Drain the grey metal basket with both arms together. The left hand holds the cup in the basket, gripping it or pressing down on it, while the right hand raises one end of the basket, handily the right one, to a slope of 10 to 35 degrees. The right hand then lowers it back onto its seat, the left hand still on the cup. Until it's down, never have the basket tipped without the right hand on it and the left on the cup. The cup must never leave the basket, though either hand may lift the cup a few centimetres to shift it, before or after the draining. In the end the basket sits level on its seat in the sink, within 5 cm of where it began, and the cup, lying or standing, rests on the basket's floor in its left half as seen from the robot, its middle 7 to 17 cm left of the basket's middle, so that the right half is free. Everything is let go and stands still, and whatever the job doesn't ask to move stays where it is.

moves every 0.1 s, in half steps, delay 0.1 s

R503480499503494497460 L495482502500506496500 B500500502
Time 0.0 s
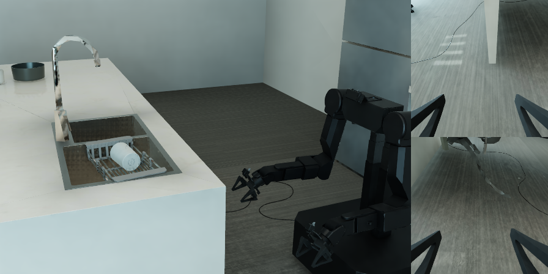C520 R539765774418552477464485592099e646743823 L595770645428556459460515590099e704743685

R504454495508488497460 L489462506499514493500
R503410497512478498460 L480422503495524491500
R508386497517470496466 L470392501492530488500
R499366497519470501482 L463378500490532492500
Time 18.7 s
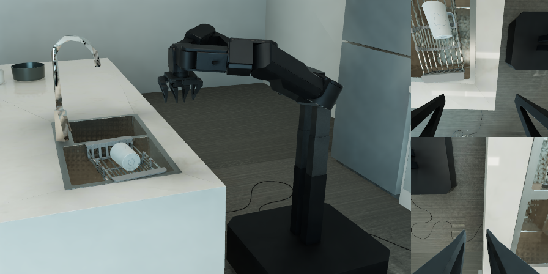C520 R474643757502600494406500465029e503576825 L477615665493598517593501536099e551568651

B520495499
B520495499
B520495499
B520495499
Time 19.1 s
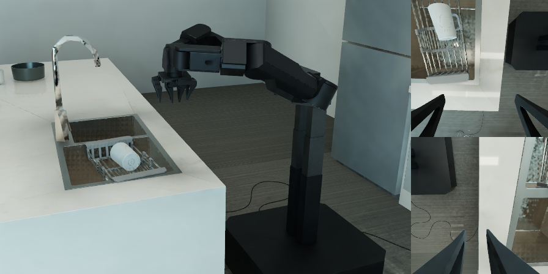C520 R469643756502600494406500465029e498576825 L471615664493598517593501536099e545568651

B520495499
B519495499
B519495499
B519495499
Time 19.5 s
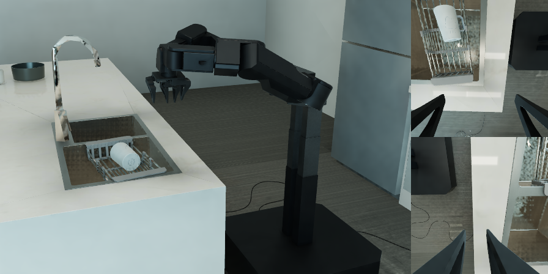C520 R464643756502600494406500465029e493576824 L466615664493598517593501536099e540568650

B519495499
B520495499
B520495499
B520495499
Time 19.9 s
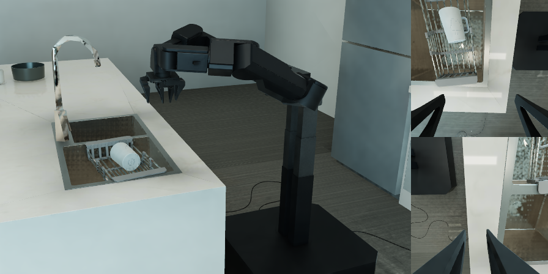C520 R459643756502600494406500466029e489576824 L462615663493598517594501535099e535568650

B520495499
B520495499
B520495499
B520495499
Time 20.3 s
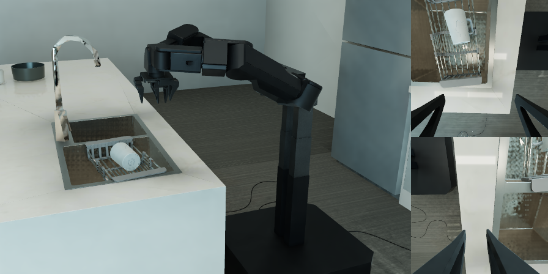C520 R454643755502600494406500466029e483576823 L456615663493598517594501535099e529568649

B519495499
B519495498
B519495498
B520495499
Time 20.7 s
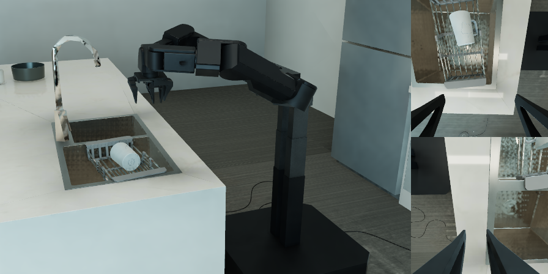C520 R449643755502600494406500466029e478576823 L451615662493598517594501535099e524568649

B520495499
B520496499
B520496499
B520495499
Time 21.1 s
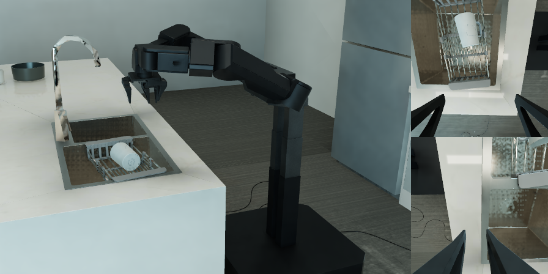C520 R444643754502600494406500466029e474576822 L445615662493598517594501535099e519568648

B519495499
B519495499
B519495499
B520495498
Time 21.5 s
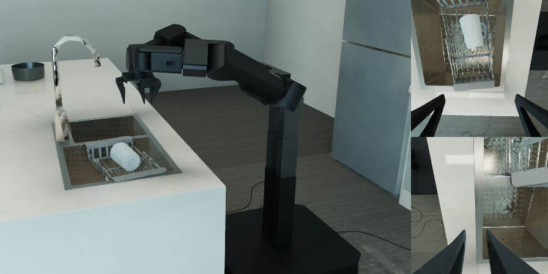C520 R439643754502600494406500466029e469576822 L440615661493598517594501535099e514568647

B520495498
B520495499
B520495499
B520495499
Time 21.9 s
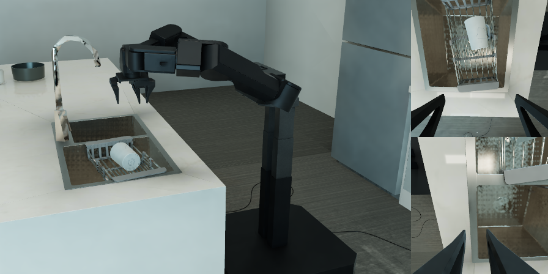C520 R434643753502600494406500466029e464576821 L435615661493598517594501535099e509568647

B520495499
B520495499
B515496499
B510497499
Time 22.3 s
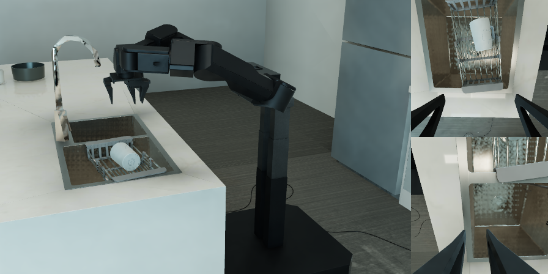C520 R429643753502600494406500467029e459576821 L430615661493598517594501534099e504568646

B505498499
hold
hold
hold
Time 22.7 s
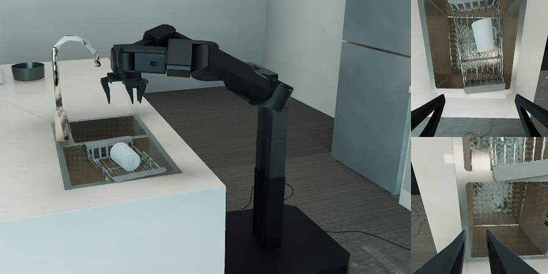C520 R427643753502600494406500467029e457576821 L428615661493598517594501534099e502568646

L497516509500498500500
L496534518500496500500
L499552532501496498500
L498564535501496496500e495528477
L502562535502498494500e492534476
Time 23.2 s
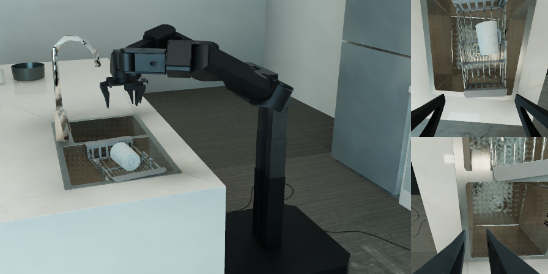C520 R427643753502600494406500467029e457576821 L426621664491599514592503539099e501569646

L501566539506498496500
L499562527503494499500
L501554526503494499500
L503562529501496496500
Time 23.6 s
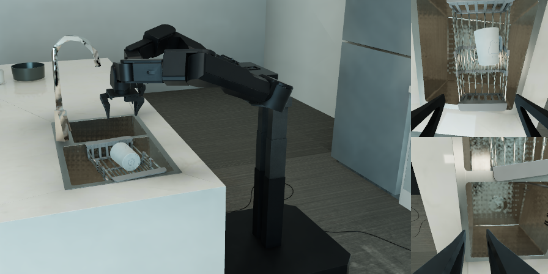C520 R427643753502600494406500467029e457576821 L424634672491598515590502543099e499575644

L501566532501496496500e484538490
L500562530501496496500e483540488
L502564537505498498500
L498558531501496498500
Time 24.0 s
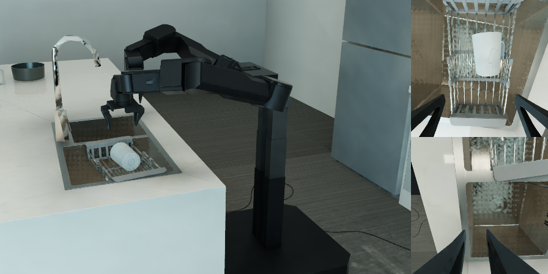C520 R427643753502600494406500467029e457576821 L423644676491598515588501547099e496580643

L501554532501496496500
L504538525
L504532518e491526495
L499530515498498499500e492528493
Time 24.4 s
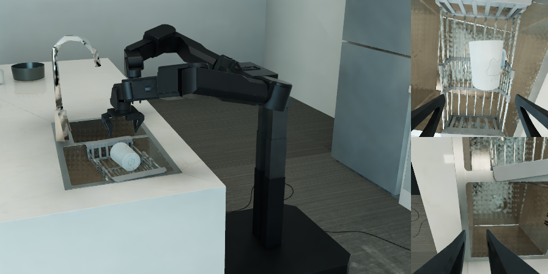C520 R427643753502600494406500467029e457576821 L422653681490598515586501551099e493585644

L501532522
L503526516501500498500
L501516515
L504518514
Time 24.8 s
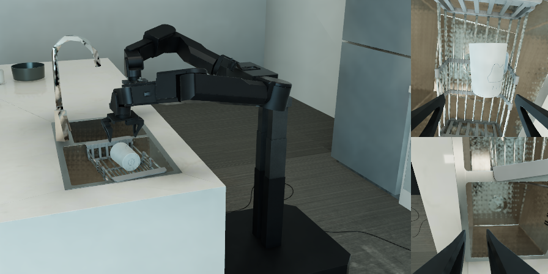C520 R427643753502600494406500467029e457576821 L421658683490598515585500553099e492588644

L502520511501500498500
L502520511
L502520511
L502516507500500500500
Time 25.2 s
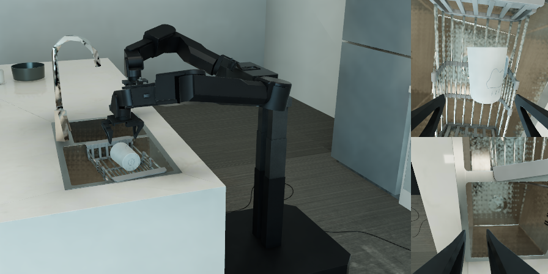C520 R427643753502600494406500467029e457576821 L421661685490598515584500554099e491590645

L504512506
L506508502
L504506501
L504506499
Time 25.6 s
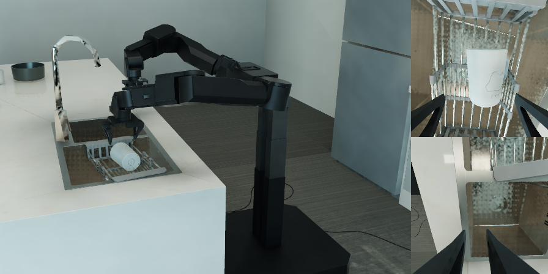C520 R427643753502600494406500467029e457576821 L421662686490598515584500554099e490590645

L504506499
L504504501
hold
hold
hold
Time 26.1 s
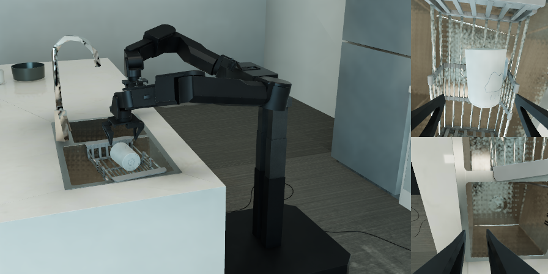C520 R427643753502600494406500467029e457576821 L421662686490598515585500553099e490591645

L499514502
L498528506
L499550510
L497556514
L498548512
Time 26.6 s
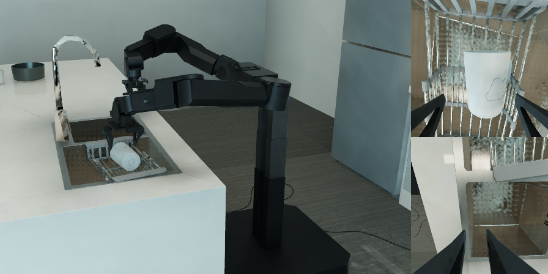C520 R427643753502600494406500467029e457576821 L421669687490598516585500553099e489594645

L496536505e488532504
L492526499e491530501
L490522505
L487514500
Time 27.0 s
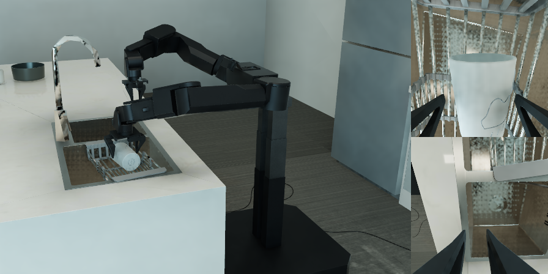C520 R427643753502600494406500467029e457576821 L422677689491598515585500552099e487600646

L487508502
L491508501
L491510501
L492510499
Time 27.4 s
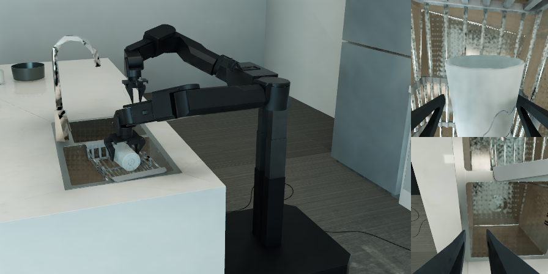C520 R427643753502600494406500467029e457576821 L421681689491598515585500553099e486602646

L489510500
L492506499
L492502497498498499469
L492498497498498499469
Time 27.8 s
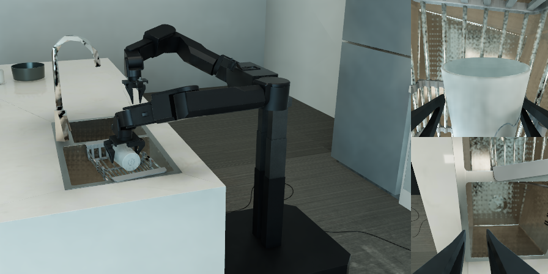C520 R427643753502600494406500467029e457576821 L421682690491598516585499553092e486604647

L492496499500498500482
L492496497500498500489
L492498497499498502489
L494498498500498500489
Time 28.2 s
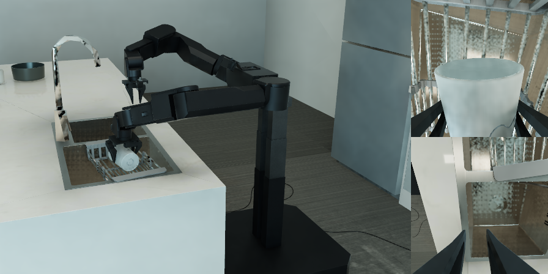C520 R427643753502600494406500467029e457576821 L420682689491598515585500553079e485604647

L500498500
hold
hold
hold
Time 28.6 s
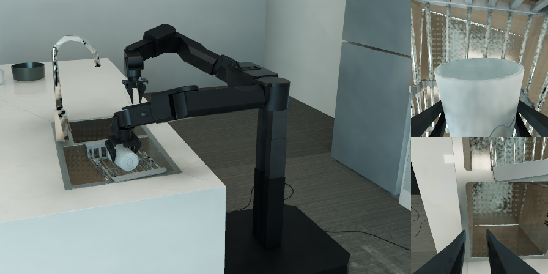C520 R427643753502600494406500467029e457576821 L420682689491598515584500554079e485604648

R501504485 L501484498
R500510470500498500500 L502468494
R504520446501492498500 L509464469501502503490
R503526431501492498500 L517458447502504505490
R500518453 L515472450
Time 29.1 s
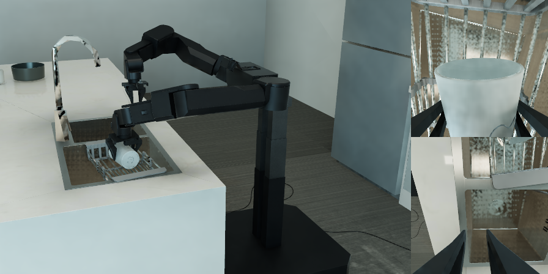C520 R428646747503600493406501465029e455577816 L421679688492598516586498552079e486602646

R497516454500496500500 L517484446499502504490
R496518439499494502500 L524492445501506503490
R501518449 L520490462e527504461
R503520450500494500500 L518490443499500504490e533506454
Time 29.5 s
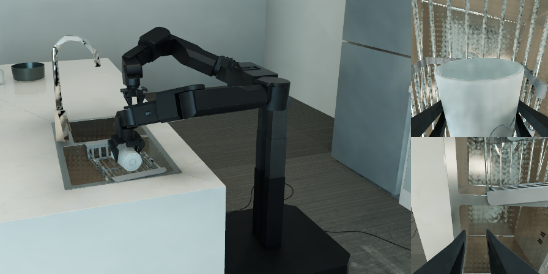C520 R428649738503600493407500462029e452578808 L424678680492598518587498550079e491601640

R496524446500496500500 L525492447505506504490
R499522455 L525498460
R503528461500496500500e483526464 L518500460
R497530465499496502500e483530475 L520498460501504503490
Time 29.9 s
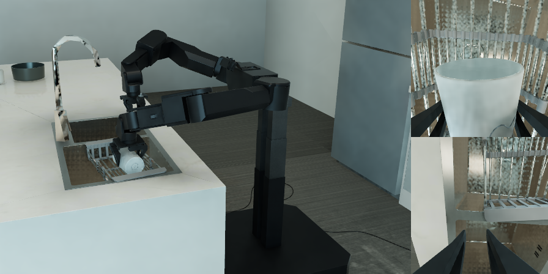C520 R429653729504600495409501458029e449580799 L428677668491598517587500549079e497601632

R499536466 L521500454
R502524475 L515498469
R500516483498498499500 L507508486
R496518488 L507514492
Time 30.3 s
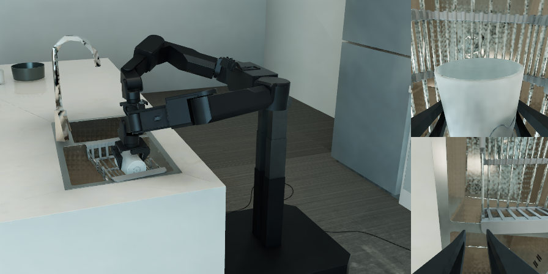C520 R429659724504600495410501456029e446585794 L431678661490598518588500548079e500601628

R499526491500498500500 L510520489
R501522490 L507514486
R503516491 L507510486
R501514490 L505510487500502500490e508516488
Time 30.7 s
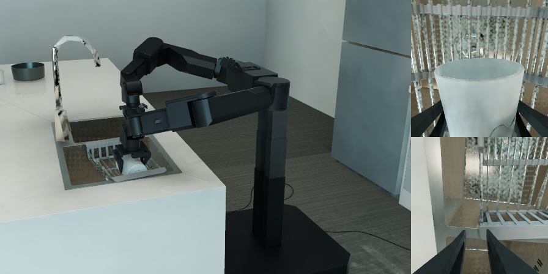C520 R429663723503600494410500455029e445587793 L432681661490598518588500547079e500604627

R501516490500496500500 L507512487e508516488
R501518490 L500510487
R501512490 L502506484
R500506494 L503506484
